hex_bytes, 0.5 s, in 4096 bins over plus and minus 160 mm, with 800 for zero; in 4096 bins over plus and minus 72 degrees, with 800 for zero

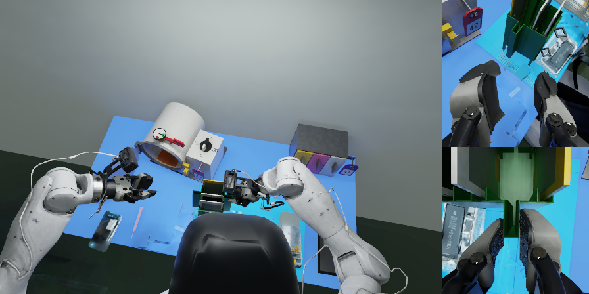R 45 1004 352, -70 72 -3, 9 13 99, 14. L -206 872 337, 81 53 23, 42 -27 -87, 29. Camera 1167, 1 87 48, 100 -1 0

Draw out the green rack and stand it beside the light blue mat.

6B28729107CB7A4730FFF8987727DE85E63F9A6BF8
